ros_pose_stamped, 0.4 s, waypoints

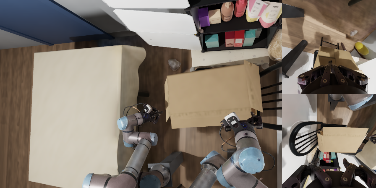R 375 -312 576, 49 0 -87, 2 100 1, 87. L 434 162 214, 14 -61 -78, 98 21 0, 0. Camera 420 -268 1659, 10 36 -93, -12 -92 -37
right_pose: {position: {x: 0.3746, y: -0.3124, z: 0.5758}, orientation: {x: 0.009, y: 0.967, z: 0.001, w: 0.256}}
right_gripper: {position: 0.0869}
left_pose: {position: {x: 0.4340, y: 0.1616, z: 0.2142}, orientation: {x: 0.592, y: 0.735, z: -0.207, w: 0.259}}
left_gripper: {position: 0.0005}

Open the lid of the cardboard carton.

right_gripper: {position: 0.0876}
left_pose: {position: {x: 0.4343, y: 0.1115, z: 0.1876}, orientation: {x: 0.576, y: 0.705, z: -0.262, w: 0.320}}
left_gripper: {position: 0.0000}
